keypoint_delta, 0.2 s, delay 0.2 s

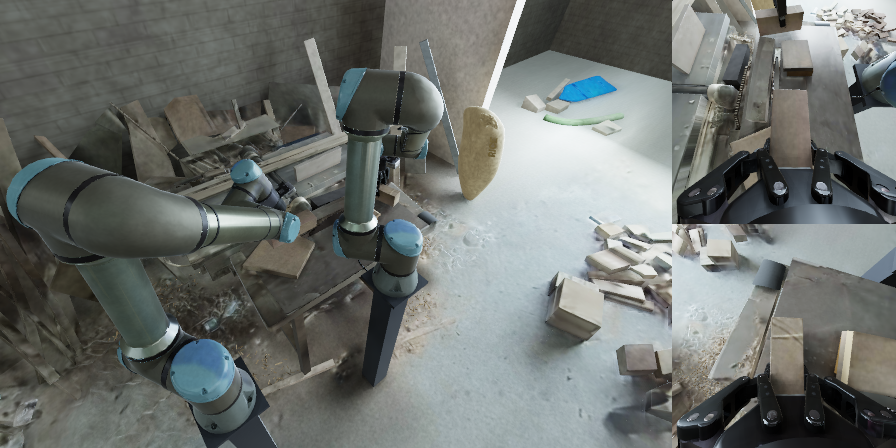R 187 875 1077, 14 99 -10, -60 0 -80, 47. L -157 797 780, 30 93 23, 62 -1 -78, 57. Camera 972, 0 71 71, 100 0 0

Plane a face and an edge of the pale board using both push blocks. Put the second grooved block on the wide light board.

R500510500512501514488500484 L535500373476499531526499468
